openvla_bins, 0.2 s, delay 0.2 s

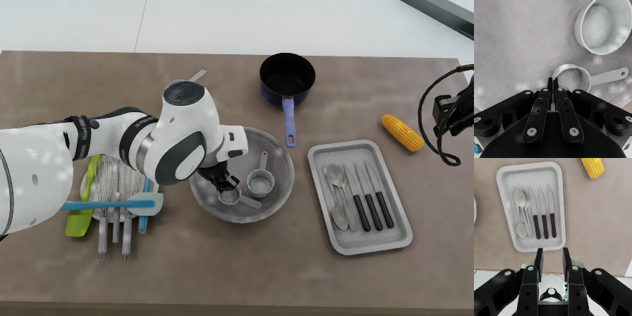R 389 -53 559, 0 45 89, 100 -4 2, 27. L -42 77 789, 14 54 83, 80 44 -42, 4. Camera 790, 0 -45 -89

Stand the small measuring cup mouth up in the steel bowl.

128 128 128 128 128 128 80 128 129 131 128 128 129 0
